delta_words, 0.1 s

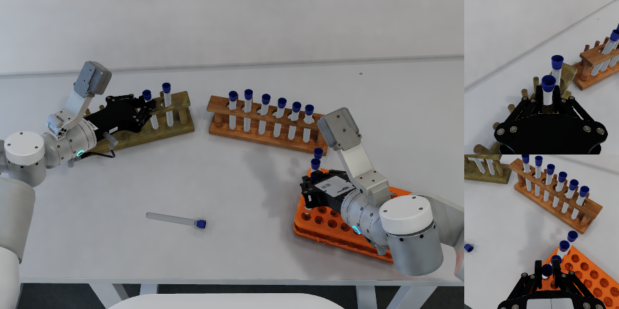R 110 746 454, -33 64 70, 90 -2 44, 14. L -179 776 646, 66 29 70, 73 0 -69, 12. Camera 878, -2 83 56, 100 3 0

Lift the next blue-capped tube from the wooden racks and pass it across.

R down 15 near 1 tipnear 1 close 14 L left 2 up 14 tipaway 0 close 12
